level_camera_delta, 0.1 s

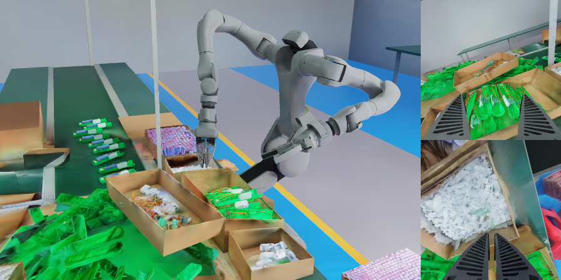R -25 736 1709, -6 90 -43, 99 -1 -16, 11. L 212 592 1435, -89 35 -30, -21 28 94, 119. Camera 818, 0 34 94, 100 0 0

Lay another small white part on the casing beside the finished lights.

R499502500500500500499 L500500500500500500500
